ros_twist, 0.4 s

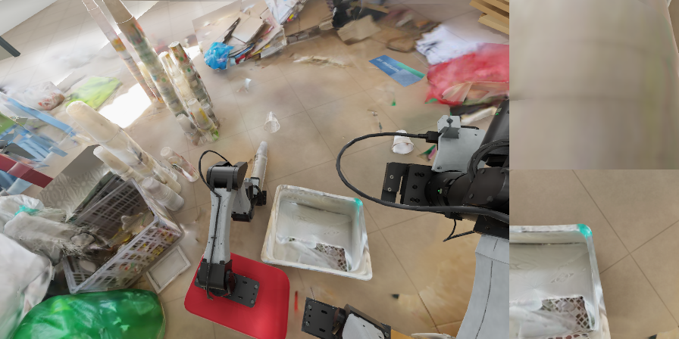R 276 -209 566, 49 0 -87, 2 -100 2, 98. L 401 239 21, 69 11 -72, 14 -99 -1, 82. Camera 57 -28 948, 43 29 -86, 29 -94 -17

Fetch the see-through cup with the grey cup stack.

right_twist: {linear: {x: 0.000, y: 0.000, z: 0.000}, angular: {x: 0.00, y: 0.00, z: 0.00}}
right_gripper: {position: 0.098}
left_twist: {linear: {x: 0.000, y: 0.002, z: -0.001}, angular: {x: 0.00, y: 0.00, z: 0.00}}
left_gripper: {position: 0.078}
